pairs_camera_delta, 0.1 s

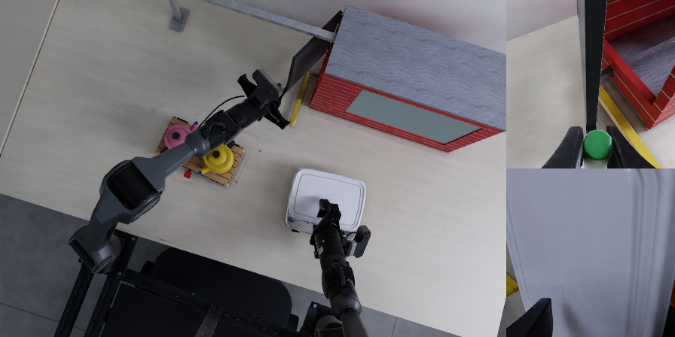R 173 113 1159, -4 -58 81, -16 80 57, 59. L 67 -194 1158, 61 -48 63, 67 74 -9, 16. Camera 1232, 0 -12 -99

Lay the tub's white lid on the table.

R: position x=+2 y=-2 z=-21 rotation rx=+13.2 ry=+1.4 rz=-1.7 grip=-1 | L: position x=-39 y=-49 z=+6 rotation rx=+2.5 ry=+2.4 rz=-6.1 grip=-7
